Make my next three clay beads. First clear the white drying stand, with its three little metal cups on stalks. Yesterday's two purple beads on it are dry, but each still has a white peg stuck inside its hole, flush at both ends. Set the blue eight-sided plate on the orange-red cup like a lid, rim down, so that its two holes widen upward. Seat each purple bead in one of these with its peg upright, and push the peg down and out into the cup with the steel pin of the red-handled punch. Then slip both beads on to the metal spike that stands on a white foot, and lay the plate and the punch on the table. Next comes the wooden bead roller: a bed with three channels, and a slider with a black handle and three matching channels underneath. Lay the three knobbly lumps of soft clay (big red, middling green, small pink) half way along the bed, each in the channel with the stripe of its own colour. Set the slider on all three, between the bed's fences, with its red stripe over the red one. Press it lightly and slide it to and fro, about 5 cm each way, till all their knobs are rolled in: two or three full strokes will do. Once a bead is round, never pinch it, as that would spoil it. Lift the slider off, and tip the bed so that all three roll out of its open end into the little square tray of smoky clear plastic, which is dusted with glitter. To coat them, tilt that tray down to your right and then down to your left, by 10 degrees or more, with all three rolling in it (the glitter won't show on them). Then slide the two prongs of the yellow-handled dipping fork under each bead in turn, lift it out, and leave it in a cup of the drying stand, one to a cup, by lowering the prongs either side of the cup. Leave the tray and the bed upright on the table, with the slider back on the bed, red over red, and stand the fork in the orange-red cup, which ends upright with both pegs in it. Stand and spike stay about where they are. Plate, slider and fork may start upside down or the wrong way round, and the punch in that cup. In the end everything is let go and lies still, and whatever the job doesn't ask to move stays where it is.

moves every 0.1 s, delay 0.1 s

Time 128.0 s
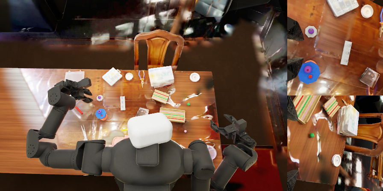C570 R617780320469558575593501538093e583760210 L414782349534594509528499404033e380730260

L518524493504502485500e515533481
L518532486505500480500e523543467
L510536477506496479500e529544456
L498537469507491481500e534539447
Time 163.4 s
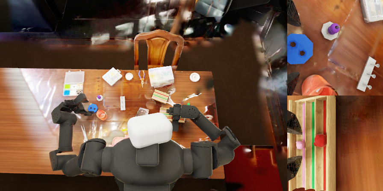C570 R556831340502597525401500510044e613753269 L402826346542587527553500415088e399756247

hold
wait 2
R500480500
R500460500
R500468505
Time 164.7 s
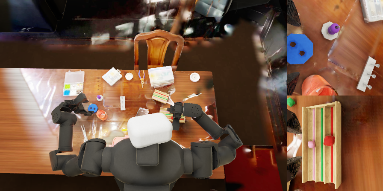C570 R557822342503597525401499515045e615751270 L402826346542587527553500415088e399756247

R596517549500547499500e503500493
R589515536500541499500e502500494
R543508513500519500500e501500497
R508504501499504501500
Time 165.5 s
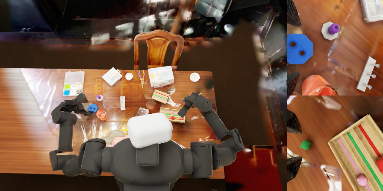C570 R587827355515597520421500561045e616751269 L402826346542587527553500415088e399756247

R501509503e497502501
R504525507e493505504
R505530507e492506505
R503517502e496503502
R501504501
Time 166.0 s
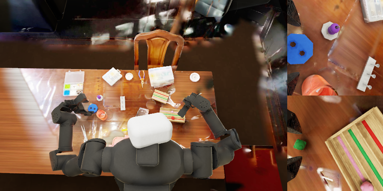C570 R589835357515597520421500561045e614752270 L402826346542587527553500415088e399756247

hold
hold
hold
hold
R500500500501500500469
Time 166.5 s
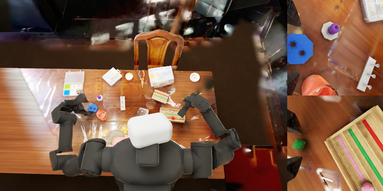C570 R589835357515597520421500561045e614752270 L402826346542587527553500415088e399756247

R500500500501500500469
R500500499500500500476
R501499500500500500491
R501499500500500500494
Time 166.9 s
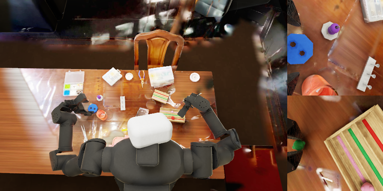C570 R589835357515597521420500561021e614752270 L402826346542587527553500415088e399756247

R501499500500500500494
R500499500500500500494
R501484500500500500504
R500469500
R492459496
R483457490
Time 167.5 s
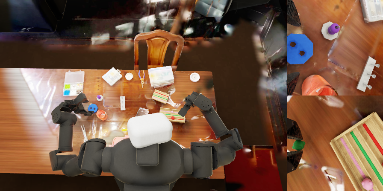C570 R589827356515597520421500561021e616751270 L402826346542587527553500415088e399756247

R477457485
R478457485
R486475492
R495492498e505494502
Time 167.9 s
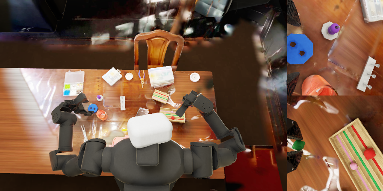C570 R580810351515597521420499560021e617749268 L402826346542587527553500415088e399756247

Re505494502
hold
hold
hold
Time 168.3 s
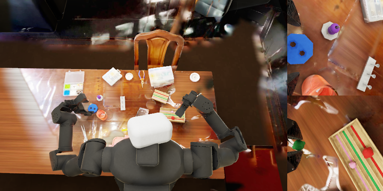C570 R580810351515597521420500561021e618748269 L402826346542587527553500415088e399756247

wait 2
R495502499499499500500e499500502
R482507494497497503500e499499506
R468514487494495505500e498497510
R460521480492494506500e498495514
R459524474491494506500e498494516
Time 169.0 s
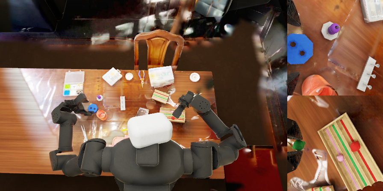C570 R568815347507599515417498556021e618747272 L402826346542587527553500415088e399756247

R464524470490494505500e499493515
R473522470490495503500e499493515
R483518476492497502500e499494512
R492512485495499500500e499496507
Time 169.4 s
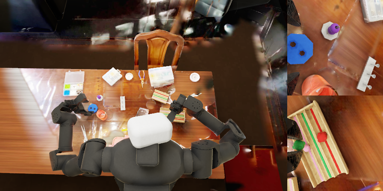C570 R556823337500600503414498551021e618745277 L402826346542587527553500415088e399756247

R498506494e499498504
R500502499
hold
hold
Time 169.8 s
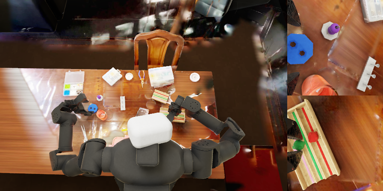C570 R555825334500600500414500550021e617744279 L402826346542587527553500415088e399756247

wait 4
R499507500e499502500
R499521500e495506500
R500525500e494507500
R501515497e497504499
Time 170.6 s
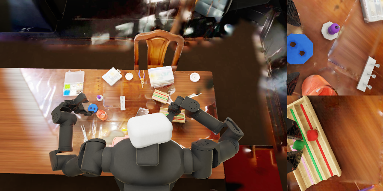C570 R555831335500600501414500551021e617745279 L402826346542587527553500415088e399756247

R500504498
hold
hold
hold
R500501499500499500540
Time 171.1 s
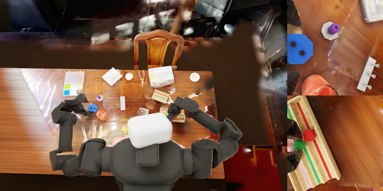C570 R555832335500600500414500551021e616746279 L402826346542587527553500415088e399756247

R500501499500499500540
R500500499500500500540
R501500500500500500540
R501500500500500500534
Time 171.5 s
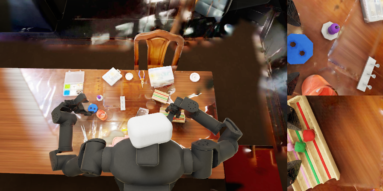C570 R554832334500600500413500550064e616746279 L402826346542587527553500415088e399756247

R501500500500500500523
R501500500500500500511
hold
hold
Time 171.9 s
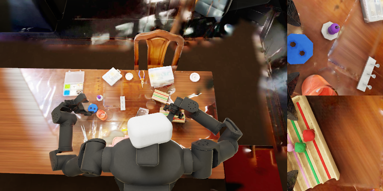C570 R554832334500600500413500550093e616746279 L402826346542587527553500415088e399756247

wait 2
R500480500
R500460500
R499468504
R499488504
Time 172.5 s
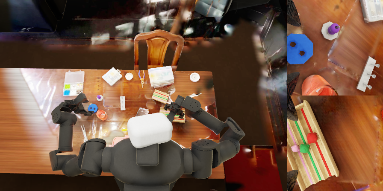C570 R555824334500600500413500550093e618744279 L402826346542587527553500415088e399756247

hold
hold
R495500502499503503500e499502500
R482500506497509510500e495507499
R468501514494518518500e489515496
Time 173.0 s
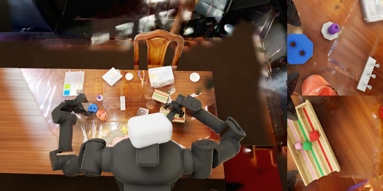C570 R551822335494600499416495555093e617745279 L402826346542587527553500415088e399756247

R458499522492526525500e484522493
R456496531490533531500e481525489
R462495539488539534500e479527485
R477497545485544533500e477527482
